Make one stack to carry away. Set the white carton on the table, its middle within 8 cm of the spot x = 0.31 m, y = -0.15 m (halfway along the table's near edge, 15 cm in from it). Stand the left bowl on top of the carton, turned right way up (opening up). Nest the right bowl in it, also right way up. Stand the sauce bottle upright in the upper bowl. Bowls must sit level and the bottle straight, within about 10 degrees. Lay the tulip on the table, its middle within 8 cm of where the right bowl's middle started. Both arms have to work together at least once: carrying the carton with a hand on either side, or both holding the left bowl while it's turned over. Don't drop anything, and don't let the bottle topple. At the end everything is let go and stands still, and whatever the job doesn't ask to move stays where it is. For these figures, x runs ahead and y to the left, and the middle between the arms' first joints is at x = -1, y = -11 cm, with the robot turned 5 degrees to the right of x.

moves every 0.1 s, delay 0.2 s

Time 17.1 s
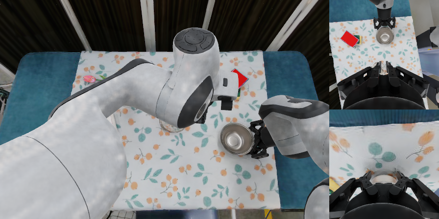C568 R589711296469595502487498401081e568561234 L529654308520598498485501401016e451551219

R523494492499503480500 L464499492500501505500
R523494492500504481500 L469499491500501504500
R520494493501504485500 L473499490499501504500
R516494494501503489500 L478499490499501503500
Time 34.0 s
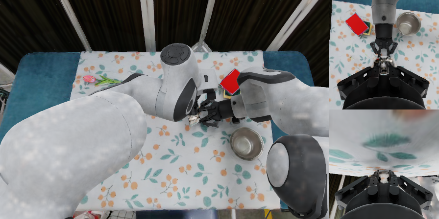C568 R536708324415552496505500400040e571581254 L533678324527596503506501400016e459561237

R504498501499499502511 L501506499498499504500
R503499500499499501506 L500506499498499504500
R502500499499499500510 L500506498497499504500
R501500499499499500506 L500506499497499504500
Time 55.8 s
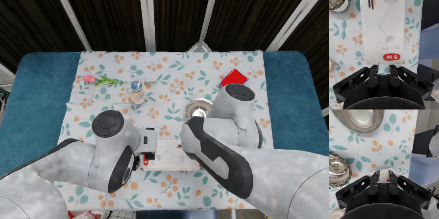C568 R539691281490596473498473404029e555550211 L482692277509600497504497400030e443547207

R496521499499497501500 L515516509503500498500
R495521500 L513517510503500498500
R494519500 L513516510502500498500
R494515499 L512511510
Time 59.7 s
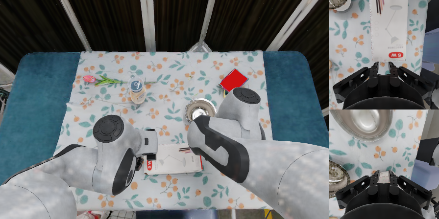C568 R545693283489596475503475403029e556550213 L486687283512599500509499400030e444548209

R557486509508502495500 L570487552497474506500
R564499509509502494500 L572509556495472506505
R565508511511501494500 L574525561494471506505
R559511511510499494505 L574533563494471505506
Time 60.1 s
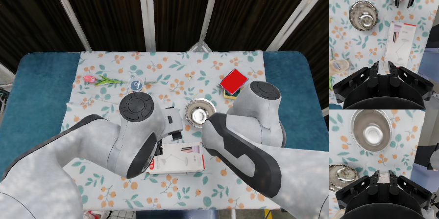C568 R558687287492598482501482402029e560549208 L503678295509599504530501404032e447549213

R553511511509498495505 L575534563494471505500
R546511511508498495506 L569530559495473506500
R541511511507498495500 L562525556497475506500
R535511509505498495505 L549519549498479506500
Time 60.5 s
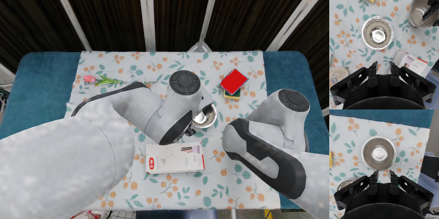C568 R575690291496600495500495400036e563549208 L528688312506600501556497417038e458561236

R529510507504498495500 L540513543499482506500
R522508505502499496500 L526507534499487505500
R517507503501499497500 L516502527500490505500
R511505502 L507498519501493504500
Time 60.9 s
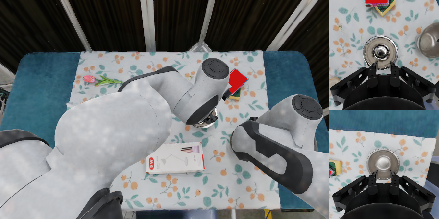C568 R582691292498600500500500400040e564549210 L540693321504600499568497426038e466570246

R508504501 L500495514501495504500
R506504501 L496494509501496504500
R506503501 L494493507501497504500
R506503501 L494493506501498504500
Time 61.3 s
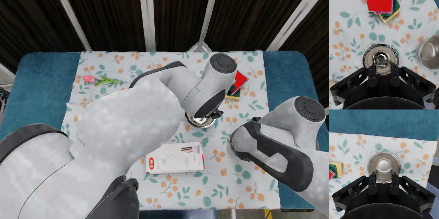C568 R583692293499600500500500400040e564550211 L543694324504600499570497429038e469575249

R506503501 L494493505501498504500
R505503501 L496493504501498503500
R503503502 L497495502
R502501502 L498497501
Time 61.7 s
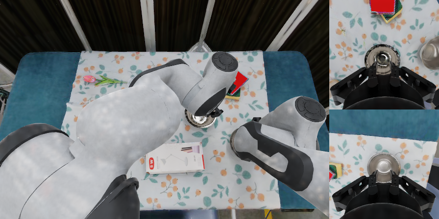C568 R585692292499600500500500400040e564550211 L542693325501600500572499430038e469575249

R500500503
R499499502
R498499502
hold
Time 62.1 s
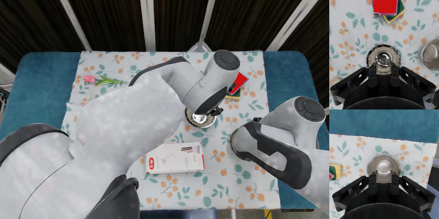C568 R585693293500600500501500400040e563550212 L542693326500600500572500431038e469575249

hold
hold
hold
hold
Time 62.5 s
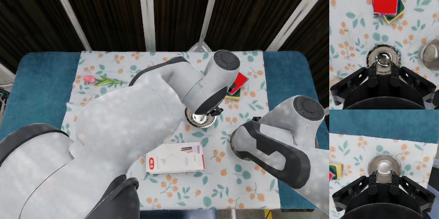C568 R585693293501600500502500400040e563550213 L542693326500600500572500431038e469575249

R499512499 L499511499
R499521499 L499521499
R498528499 L499528499499501500500
R498524500 L500526500
R498523501 L501525502
R498519502 L503522504
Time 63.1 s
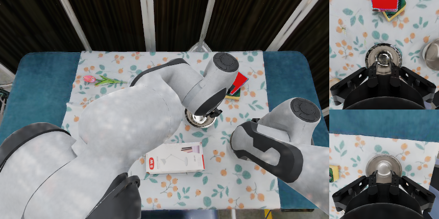C568 R585698292501600499500499400040e562551217 L541697324499600498572500430038e470576250

R499517503 L504520505
R499515503 L504518506
R500513503 L504517506
R501512503 L504516506
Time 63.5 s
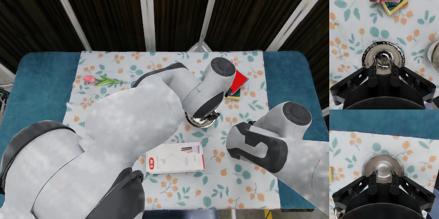C568 R584703292501600498500498400040e560554222 L541702324499600498572499430038e470579251

R502512503 L505515506
R502511503 L505515506
R502509502 L505513506
R501506502 L505510506
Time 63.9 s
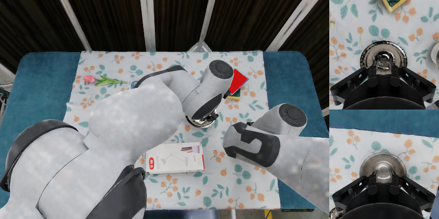C568 R584706292501600498500498400040e559555225 L540705324499600497572499430038e471580252

R501503502 L506508506
R501501503 L506506506
R501501503 L506505506
R501501503502499501540 L506505506502500499540
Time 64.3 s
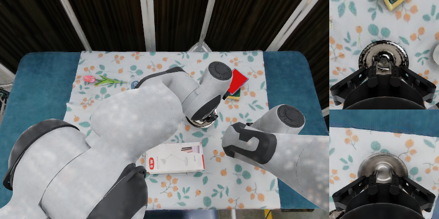C568 R584707292501600498500498400040e559556227 L540706324499600498572499430038e471581253

R501501502501500501540 L505505505502500499540
R501501501500500501540 L503504504501500499540
R500500500500500501533 L502503503501500499535
R499500500500500500524 L500501502500500500527
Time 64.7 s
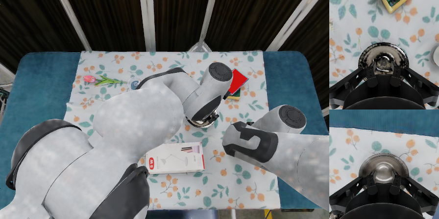C568 R585707293501600499501499400061e559556227 L542707325500600499572500430058e472581253

R499500500500500500523 L500500501500500500524
R499500500500500500523 L500500500500500500524
R499500500500500500523 L499500499500500500524
R499500500500500500523 L499500499500500500524
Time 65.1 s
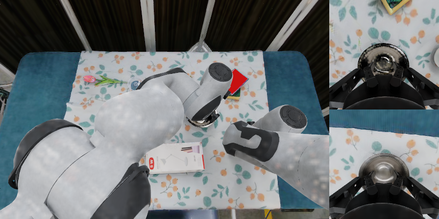C568 R585708293500600500501500400061e560556227 L542707326500600500572500430061e472581252

R499500499500500500523 L499500499500500500524
R500500499500500500523 L499500499500500500524
R500500499500500500523 L499500499500500500524
R500500499500500500523 L499500499500500500524
R500500499500500500523 L499500499500500500524
R500500499500500500523 L499500499500500500524
R500500499500500500523 L499500499500500500524
R500500499500500500523 L499494499500500500524
R500500499500500500523 L499487499500500500524
R500500499500500500523 L498467497500500500524
R500500499500500500523 L496447494500500500524
R500500499500500500523 L487427478499500500524
R500500499500500500523 L476415460498500501524
R500500499500500500523 L463424435497500501524
R500500499500500500523 L451437416497500501524
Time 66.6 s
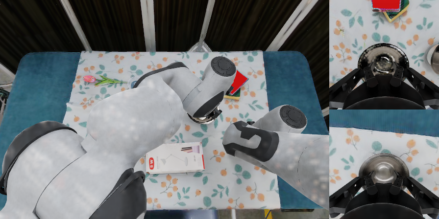C568 R585708293500600500501500400061e560556227 L542694326501600502572501430061e469574247

R500500499500500500523 L443460405497500501524
R500500499500500500523 L438477400497500501524
R500500499500500500523 L442489408498500500524
R500500499500500500523 L446494417499500499524
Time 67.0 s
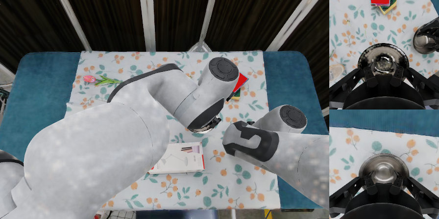C568 R585708293500600500501500400061e560556227 L531680306499600500572501430061e460559232

R500500499500500500523 L455495432500500498524
R500500499500500500523 L462495444500500498524
R500500500500500500523 L471494459500501498524
R500500500500500500523 L478494469500501498524
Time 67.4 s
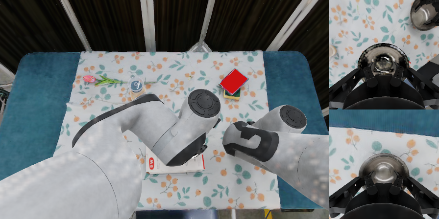C568 R585708293500600500501500400061e560556227 L519681287499600499572500431061e453551218

R500500500500500500523 L486494480500501498524
R500500500500500500523 L491494487500501498524
R500500500500500500523 L494494491500501499524
R500500500500500500523 L496495492500501499524
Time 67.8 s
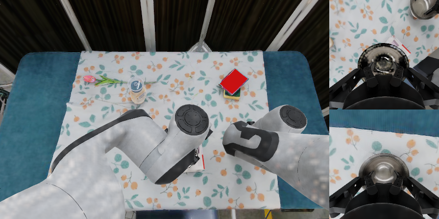C568 R585708293500600500501500400061e560556227 L515681281499600500572501431061e450549212

R500500500500500500523 L497495492500501499524
R500500500500500500523 L497495492500501499524
R500500500500500500523 L496495493500501499524
R500500500500500500523 L496496496500501499524
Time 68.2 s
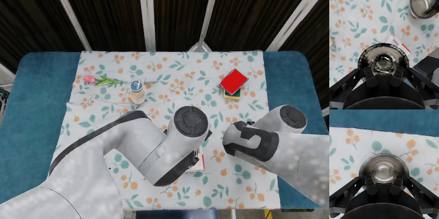C568 R585708293500600500501500400061e560556227 L515680280499600500572500431061e449549211

R500500500500500500523 L497498498500500499524
R500500500500500500523 L499499500500500500524
R500500500500500500523 L501501500500500500524
R500500500500500500523 L502501501500500500524
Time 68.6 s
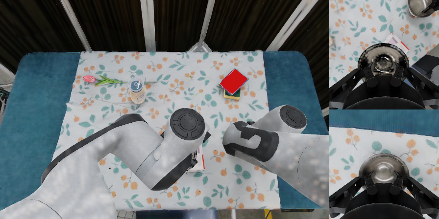C568 R585708293500600500501500400061e560556227 L513679279500600500572500430061e448548209

R500500500500500500523 L502502501500500500524
R500500500500500500523 L501502501500500500524
R500500500500500500523 L501502501499500500524
R500500500500500500523 L501502501499500500524
R500500500500500500523 L501502501499500500524
R500500500500500500523 L501502501499500500524
R500500500500500500523 L501502501499500500524
R500500500500500500523 L501508501499500500524
R500500500500500500523 L502512502500500500524
R500500500500500500523 L502515502500500500524
R500500500500500500523 L502516503500500500524
